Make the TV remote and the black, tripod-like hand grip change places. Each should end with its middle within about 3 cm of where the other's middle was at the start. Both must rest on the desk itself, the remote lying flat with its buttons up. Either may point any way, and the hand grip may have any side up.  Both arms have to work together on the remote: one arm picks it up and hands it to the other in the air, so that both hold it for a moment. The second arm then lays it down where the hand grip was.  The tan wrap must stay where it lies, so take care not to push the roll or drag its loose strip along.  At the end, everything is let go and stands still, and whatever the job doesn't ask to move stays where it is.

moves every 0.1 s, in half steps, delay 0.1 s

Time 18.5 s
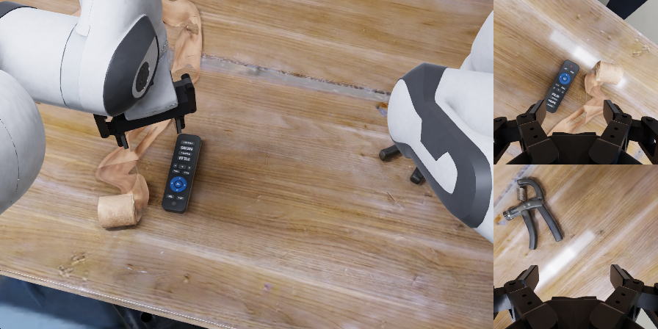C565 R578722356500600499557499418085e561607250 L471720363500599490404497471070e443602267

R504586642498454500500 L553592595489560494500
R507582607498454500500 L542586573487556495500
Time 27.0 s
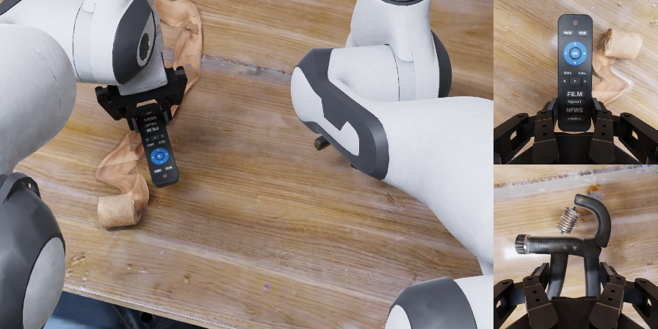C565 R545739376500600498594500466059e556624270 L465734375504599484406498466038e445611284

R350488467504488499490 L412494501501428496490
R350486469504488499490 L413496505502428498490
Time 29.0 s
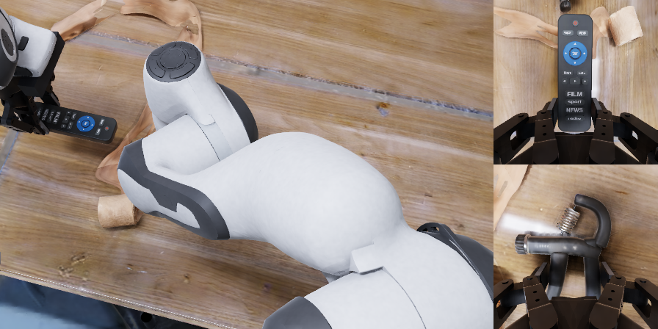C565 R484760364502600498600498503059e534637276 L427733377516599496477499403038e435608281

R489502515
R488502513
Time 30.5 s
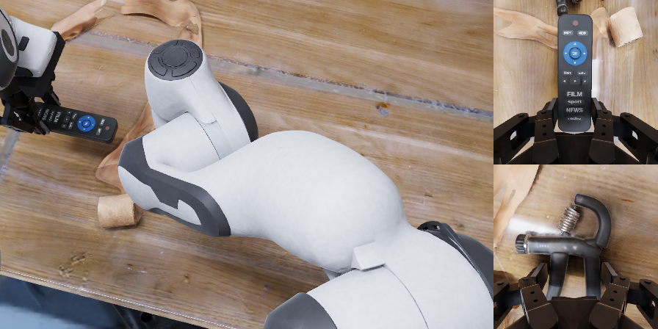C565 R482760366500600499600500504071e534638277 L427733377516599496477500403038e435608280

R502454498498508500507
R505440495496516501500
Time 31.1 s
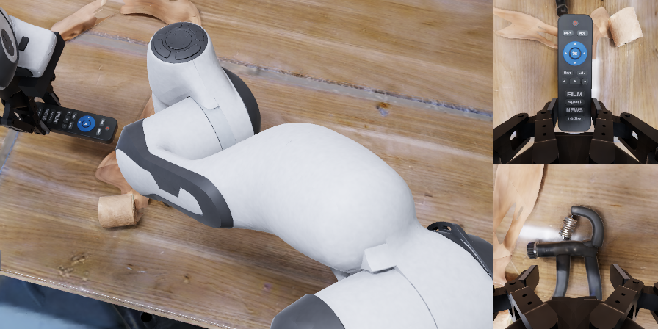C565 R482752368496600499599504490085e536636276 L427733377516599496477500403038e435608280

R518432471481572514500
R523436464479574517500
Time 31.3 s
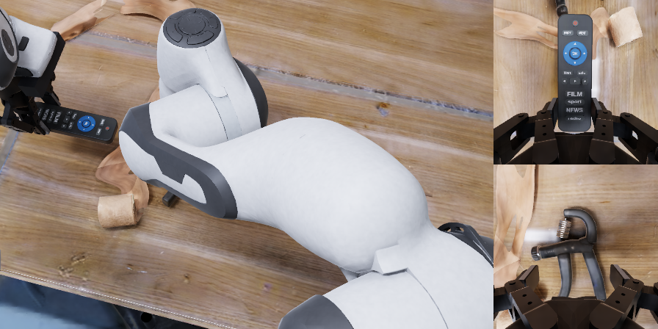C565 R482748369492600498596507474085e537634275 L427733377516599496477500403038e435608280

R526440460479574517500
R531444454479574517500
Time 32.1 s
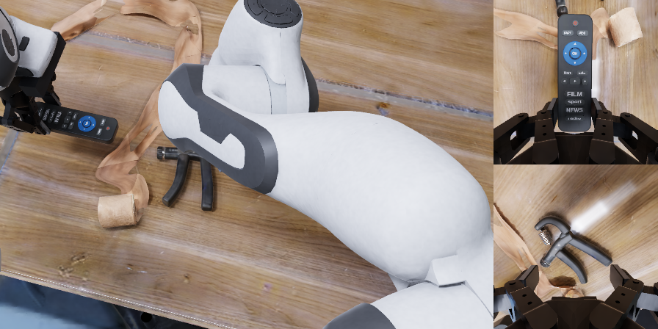C565 R489738367471596495554512417085e544625270 L428733377517599496477500403038e436608280

R518474461483574516500 L560500485
R519476463483576518500 L575500479
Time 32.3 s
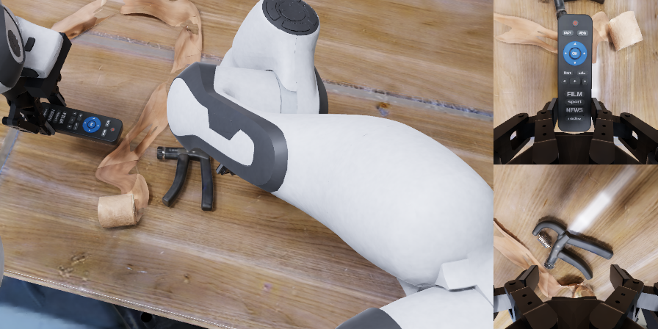C565 R490737366467594497539511408085e545623268 L430733377517599495475500403038e436608280

R517476466483576518500 L594496473
R517478466483576516500 L608494468
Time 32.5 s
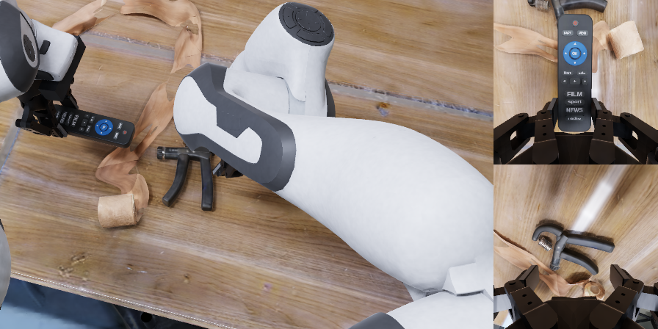C565 R491736366462593500521509403085e546621267 L436734376517599495475499403038e438608280

R515478466485568514500 L613492465
R513478466486560513500 L613490465
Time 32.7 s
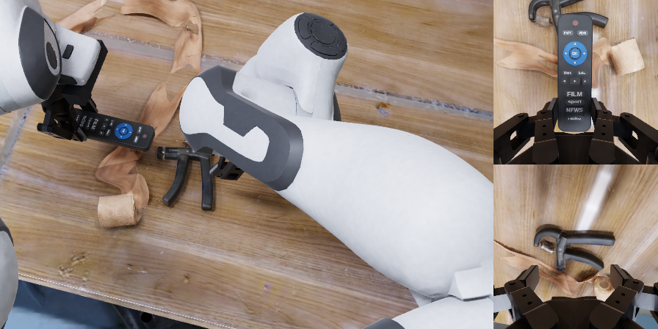C565 R492736366459591504503506400085e547620266 L444734374517598495475499403038e440607278

R511478467488546511500 L601490466
R512480469492536508500 L588492471
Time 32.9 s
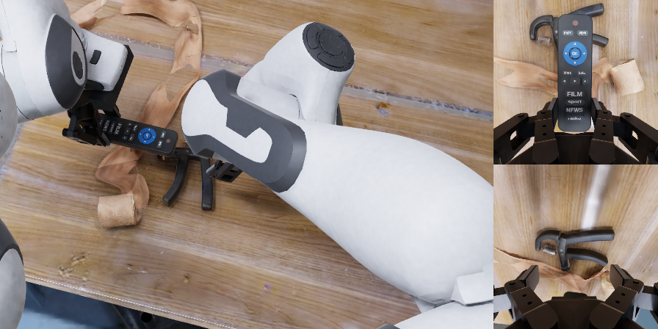C565 R492735365457590507490504401085e547619265 L453734372517598495475500403038e441606277

R512482471493524506500 L574492474
R510482471495516503500 L566494475
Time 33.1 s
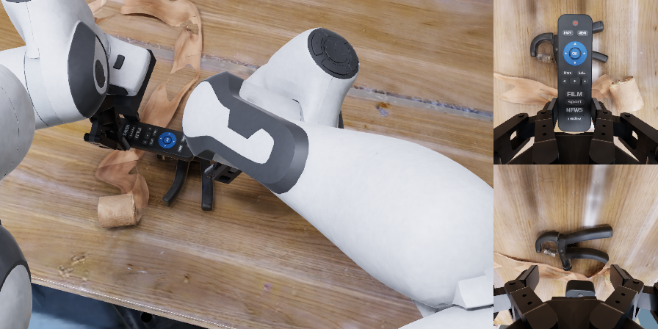C565 R492735365456589509484502401085e547618264 L460734370517598495475500403038e443606275

R509484474495512503500 L561494479
R507482474497510503500 L557494479
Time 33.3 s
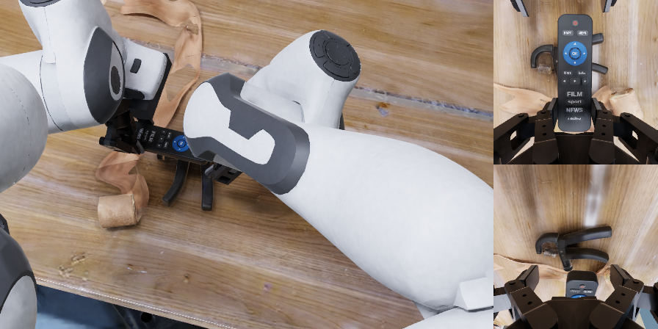C565 R493735365456589509482502402085e547618263 L466734369517598495475500403038e444605275

R507484474497510503500 L550492483
R507484476496508501500 L544492484
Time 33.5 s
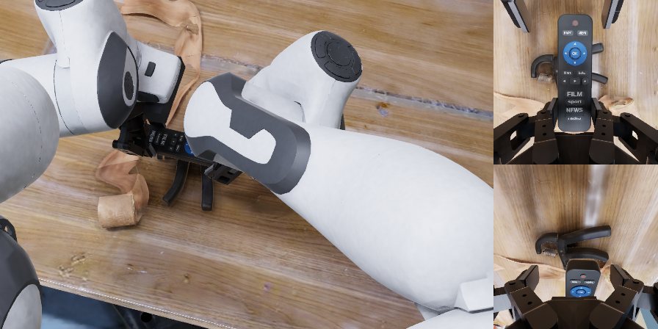C565 R493735364456589510480501402085e547617263 L470734368517598495475500403038e445605274

R506490480 L532492487
R503494487 L522492489
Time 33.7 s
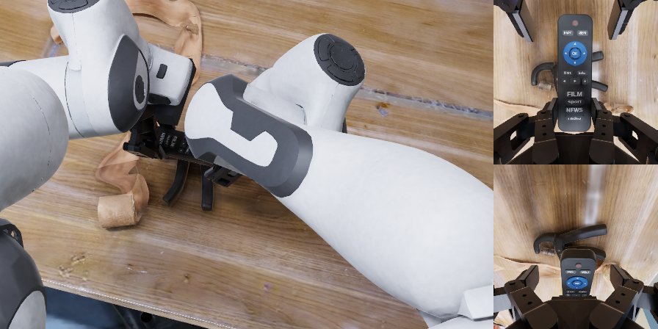C565 R493733363455589510478500402085e547616261 L474734367517598495475500403038e446605274

R501500496 L512492491
R500506502 L505492493
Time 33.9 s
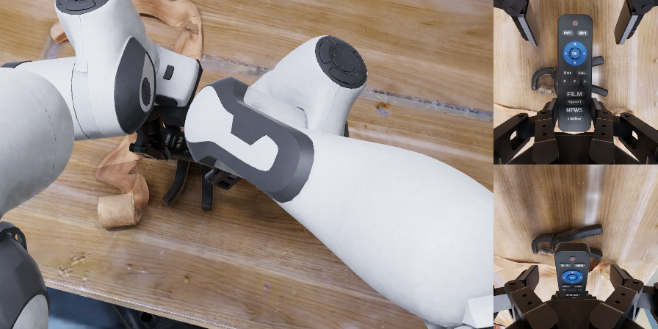C565 R493732361456589510478500403085e547614260 L475734366517598495475500403038e446605274

R499506506 L501494494
R499506506 L501494494
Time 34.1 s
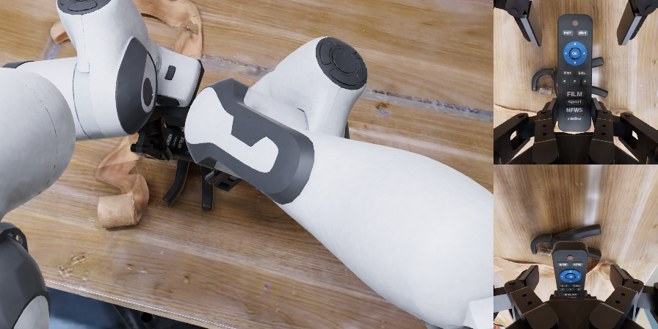C565 R493732361456589510477499403085e547614260 L476734366517598495475500403038e446605274

R499506506 L501494494
R499506506 L501494494
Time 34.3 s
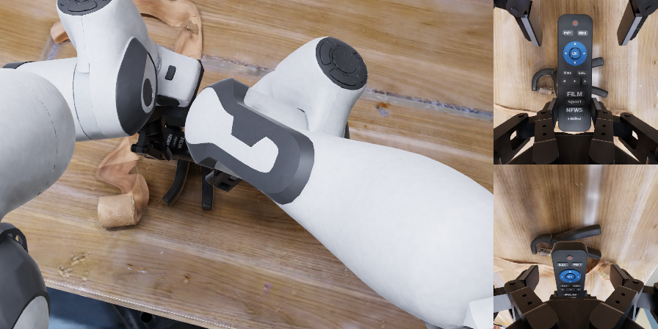C565 R493732361456589510477499403085e547614260 L476734366518598495476500403038e446605274

R497506507 L499494494
R497506507 L495496497
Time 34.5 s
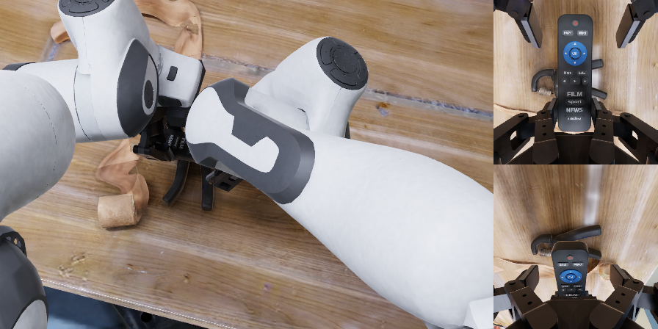C565 R494732361456589510477499403085e547614260 L476733366517598496477500403038e446605273

R495506507 L494498499
R495504507 L494502501
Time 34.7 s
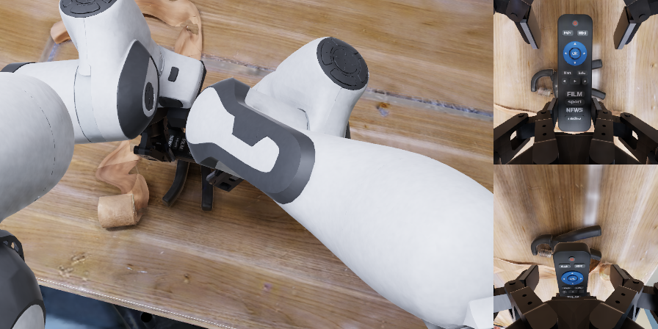C565 R494733361456589510477499403085e547614260 L476733365517598496477500403038e446605272

R495502507 L497502503
R495500507 L497502503
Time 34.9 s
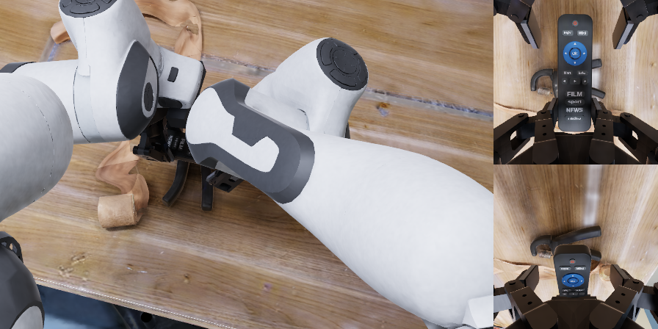C565 R494733361456589509477499403085e547614260 L476733365517599496477500403038e446604272

R497498505 L498502502
hold
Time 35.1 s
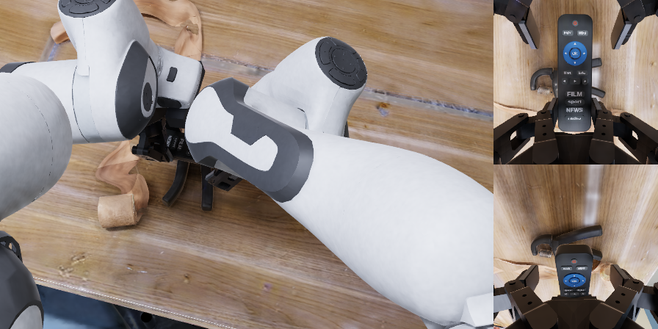C565 R493733361456589510477499403085e547615260 L476733365516599496477500403038e446604272

hold
hold
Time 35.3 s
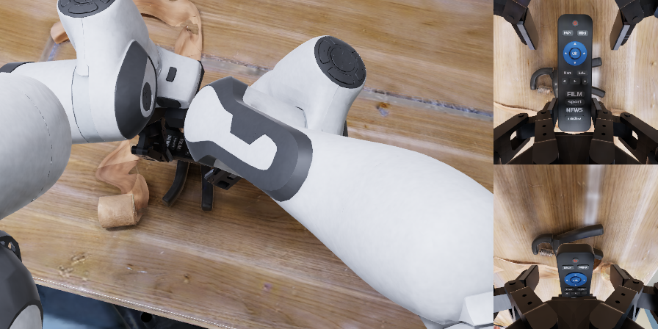C565 R493733362456589510477499403085e547615260 L476733365516599496477500403038e446604272

hold
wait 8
R502500498500500500460
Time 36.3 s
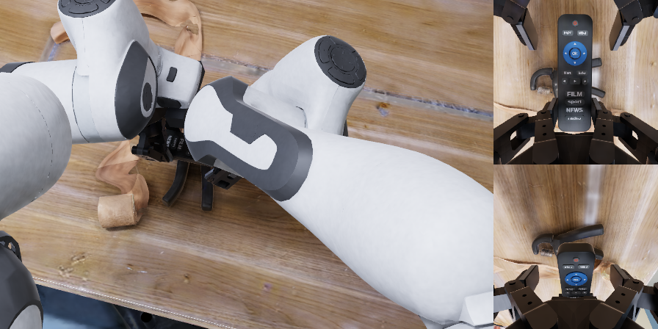C565 R493733362456589510477499403085e547615261 L476733365517599496477500403038e446604272

R502500498500500500460
R502500498500500500460
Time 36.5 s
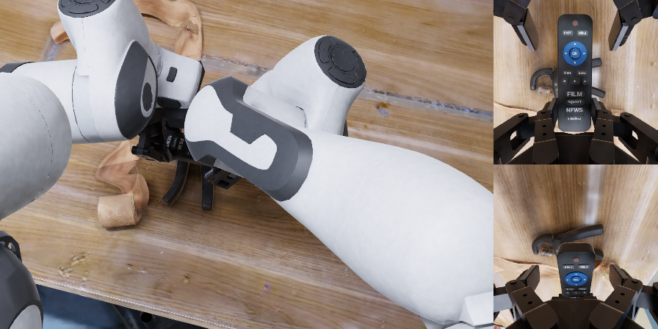C565 R493733362456589510477499403075e547615261 L476733365517599496477500403038e446604272

R502500498500500500460
R502500498500500500460
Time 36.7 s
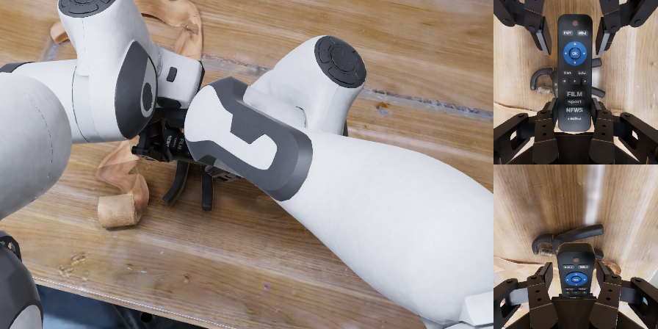C565 R493733362456589510477499403047e547615261 L476733365517599496477500403038e446604272

R502500498500500500460
R502500500502500500461
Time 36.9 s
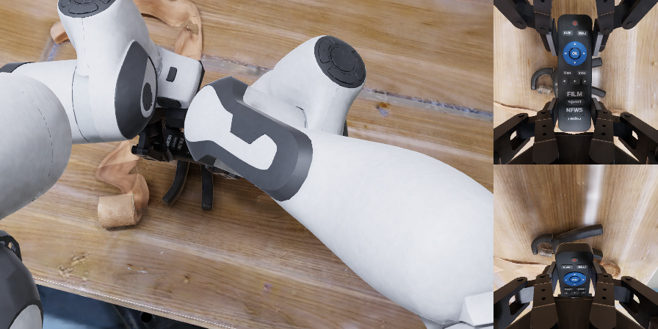C565 R493733362456589510477499403038e547615261 L476733365516599496477500403038e446604272

R502500500502500500461
R502500500502500500461
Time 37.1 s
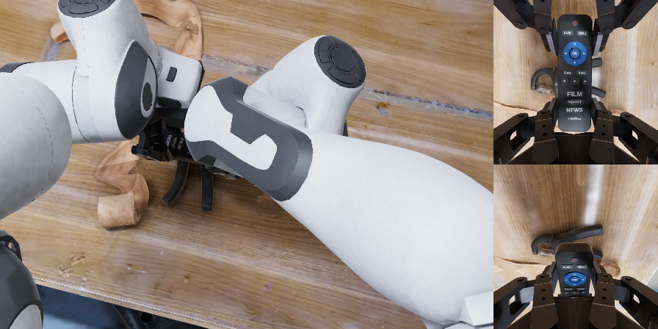C565 R493733362456589510477499403038e547615261 L476733365516599496477500403038e446604272

hold
hold
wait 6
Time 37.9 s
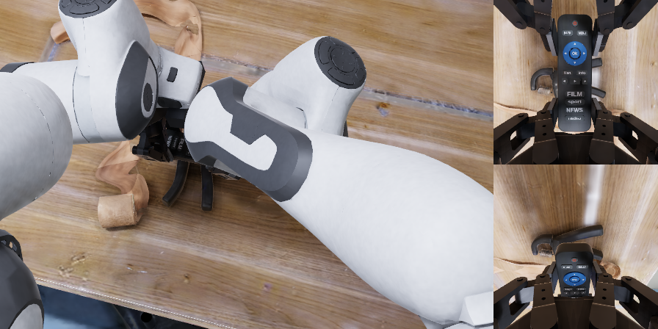C565 R493733362456589510477499403038e547615261 L476733365516599496477500403038e446605272

R502498500 L500500500500500500531
R504498499 L498500500500500500531
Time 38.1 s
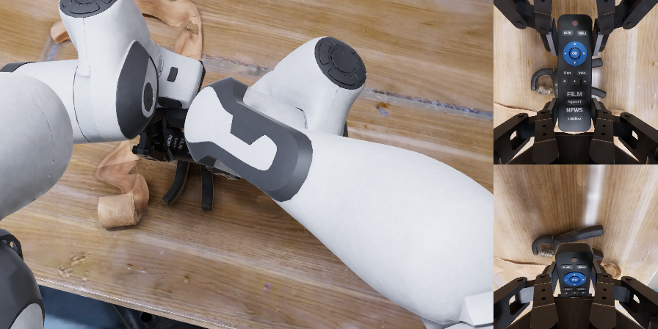C565 R493733362456589510477500403038e547615261 L476733366516599496477500403038e446605273

R515498501 L494496501500500500531
R525498503 L490492502500500500524
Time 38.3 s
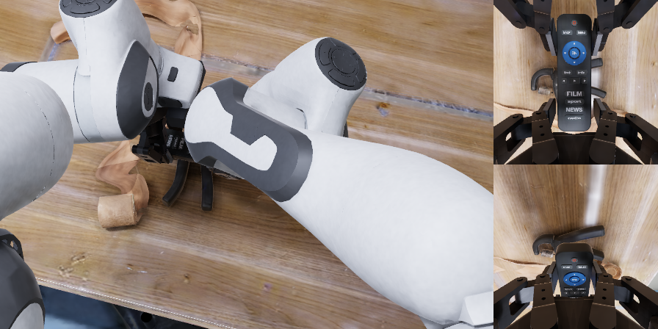C565 R494733362456589511478501402038e547615261 L476733366516599496477500403053e446605273

R551498507 L476482503500500500511
R574496512 L462472506
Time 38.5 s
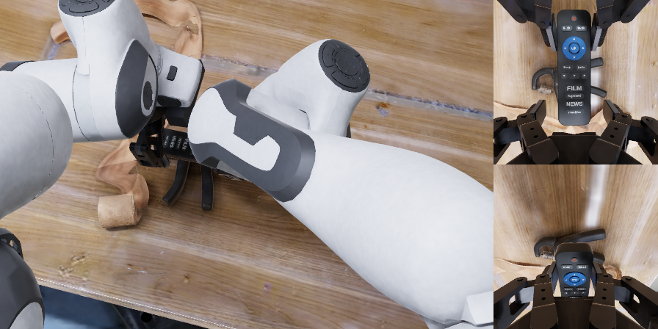C565 R496734362456589511479502402038e548615261 L475733366516599496477500403070e446605273

R604496518 L450462507
R625496520495502503490 L444452506
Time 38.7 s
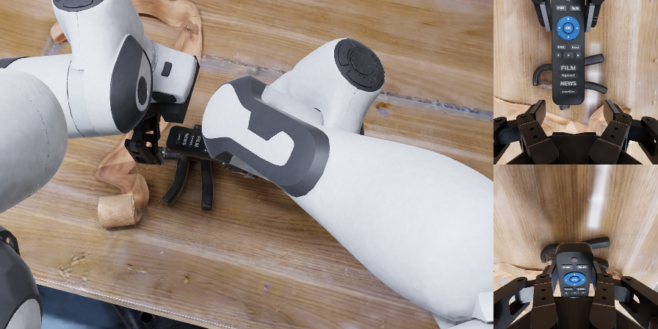C565 R502734364457589512478503402038e550615261 L473732367516599496478499402070e445605273

R640496521493502504490 L442444505
R644494524493500506490 L443438500
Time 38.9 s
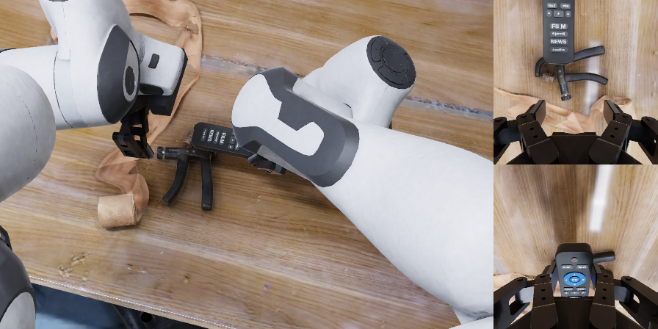C565 R512735366458590513478503403038e553615261 L469730369516599495478499402070e444604273

R641492529493500506490 L456444495
R638490533493500506490 L467454491
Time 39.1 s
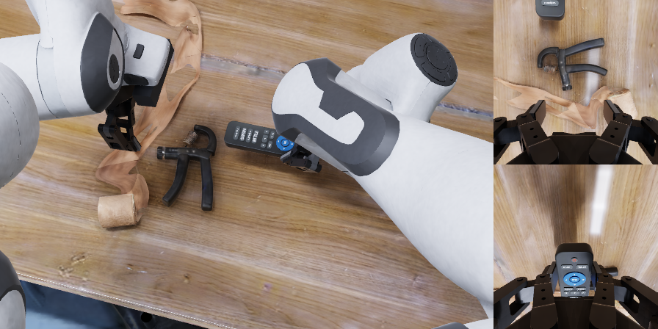C565 R525736367458590512478503403038e557615261 L464727370516599495478499402070e442604272

R635494538493500506490 L483468487
R634500540495500505490 L493478485
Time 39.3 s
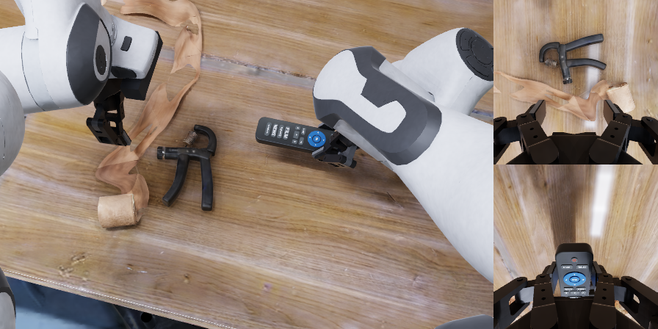C565 R537735368457590512477503403038e560615261 L462724371516599496478499402070e441603271

R636510544495500503490 L499484484
R639518545493498504490 L499486484
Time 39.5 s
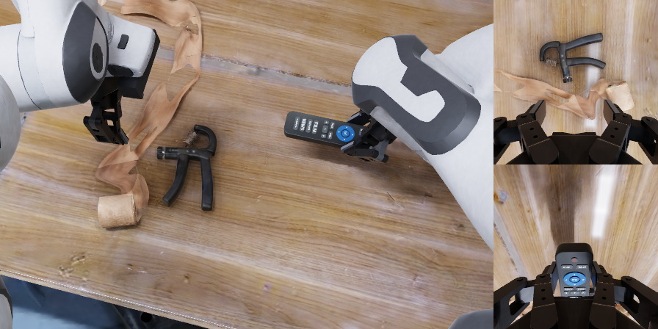C565 R548734370457589513477503403038e564616262 L461724371516599496478499402070e441603270

R641530547493498504490 L499486486
R643540547492498502490 L499486486
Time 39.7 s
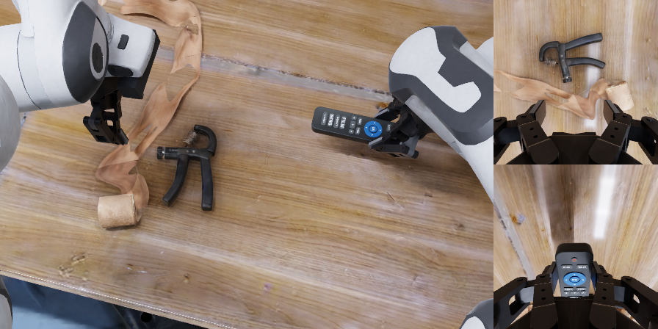C565 R559734372456589514477503403038e568618263 L461723371516599496478499402070e441603270

R636560544492498502490 L499490486
R626576542492496502490 L499494488
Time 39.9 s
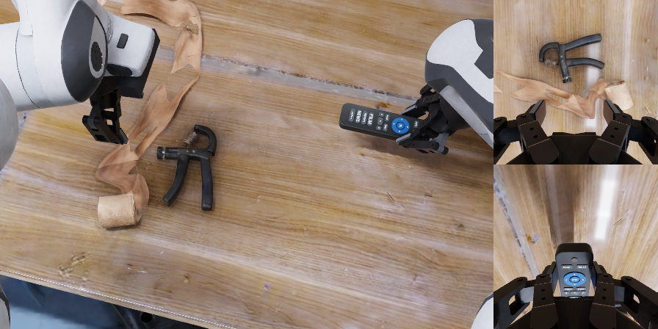C565 R570737374456589514476504403038e572621266 L461722370516599496477500403070e441602269

R590588536492496502490 L498498490
R560596530492496500490 L499502494
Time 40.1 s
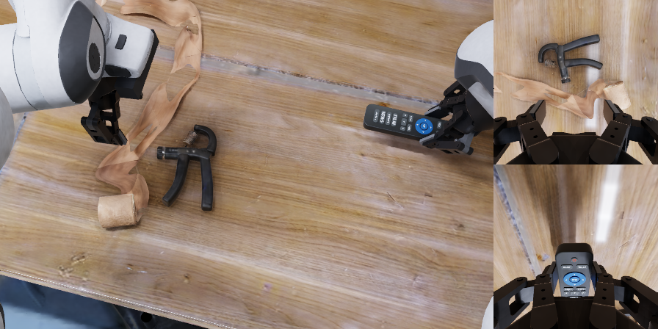C565 R579741376456589514476504403038e576626269 L461722369517599496477500403070e440602268

R527584523490498500490
R508570519492498500490 L501504504
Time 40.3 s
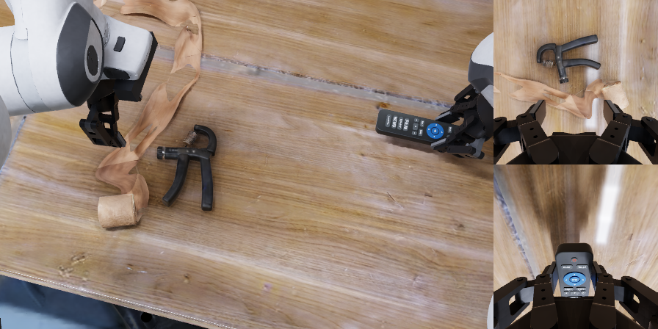C565 R584748377455589513477503403038e579631272 L461721368517599496477500403070e440602268

R503548516494498499490 L501504506
R503534516 L501502506
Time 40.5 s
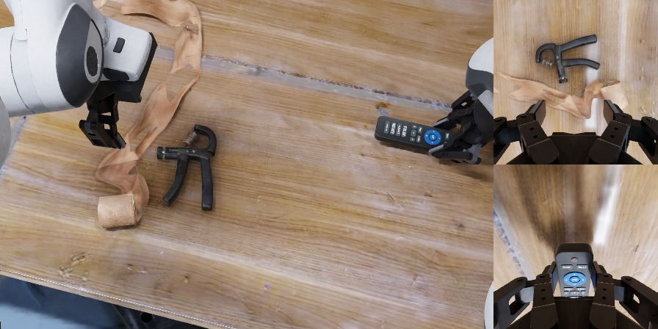C565 R584754378455588512477502403038e580635274 L461722368517599495477499403070e440602267

R503524516 L501502506
R503520516 L501502506
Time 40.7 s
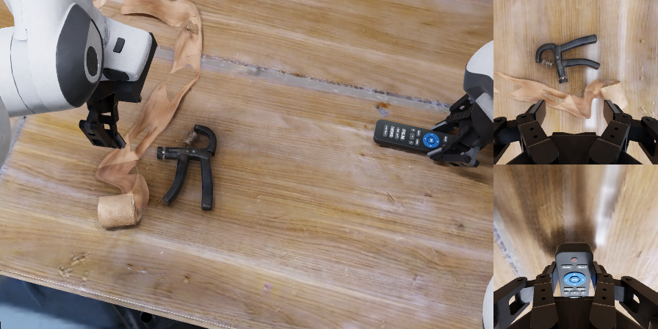C565 R584756378455588512477501403038e580637275 L461722368517599495477499403070e440602267

R503518516 L501502506
R503518514 L501502506
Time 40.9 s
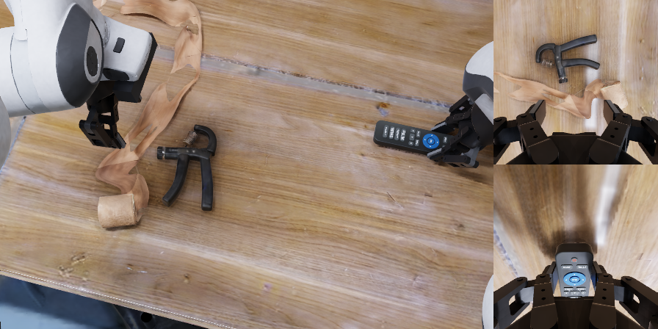C565 R585757378455588512477502403038e580637275 L461722368517599496477499403070e440602267

R501516514 L501502506
R501514514 L501502506
